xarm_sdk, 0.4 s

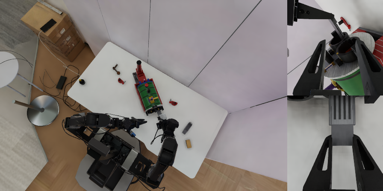R 372 -183 74, 47 54 -70, 77 -63 3, 25. L 283 -87 103, 62 -66 -42, 11 61 -79, 39. Camera 165 -159 1323, 22 14 -97, 53 -85 0
right.set_servo_cartesian([371.5, -183.4, 74.2, 177.6, -45.4, 52.4])
right.set_gripper_position(215)
left.set_servo_cartesian([283.2, -87.5, 102.8, -118.3, 26.8, -150.2])
left.set_gripper_position(338)

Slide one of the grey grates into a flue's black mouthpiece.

right.set_servo_cartesian([376.4, -177.3, 72.6, 177.6, -45.4, 52.4])
right.set_gripper_position(4)
left.set_servo_cartesian([283.3, -87.3, 102.7, -118.3, 26.7, -150.2])
left.set_gripper_position(348)
